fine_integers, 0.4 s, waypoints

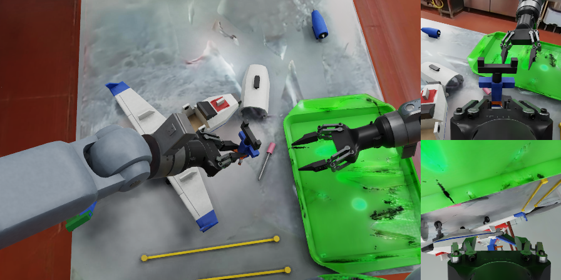R 331 -259 107, 20 93 -32, -91 30 28, 67. L 377 -134 145, 2 -75 -66, -100 -7 4, 18. Camera 113 41 900, 38 -16 -91, -38 -92 0
33093,-25862,10730,-10343,17808,10898,6688,37741,-13405,14482,17868,-16433,7673,1786

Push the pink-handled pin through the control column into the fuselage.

34497,-25611,9600,-6070,22646,9859,5650,46277,-8496,19975,17843,-15102,9373,0
